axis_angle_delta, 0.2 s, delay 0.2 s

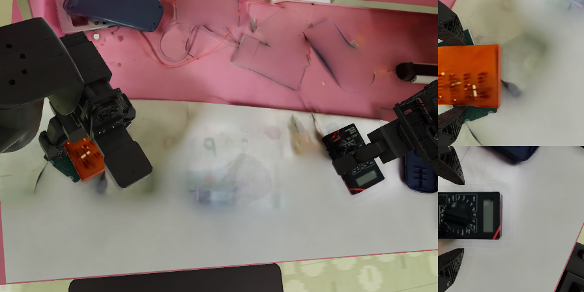R 340 -259 14, 0 0 -100, -38 93 0, 92. L 383 219 5, 0 0 -100, -48 88 0, 87. Camera 154 197 719, 28 -26 -92, -8 -97 24

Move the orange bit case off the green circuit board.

right position: 0.0 0.0 0.0; rotation: -0.68 0.09 -0.73 0.1
left position: -0.1 -0.8 2.9; rotation: 0.18 0.21 -0.96 1.7; gripper: 7.2
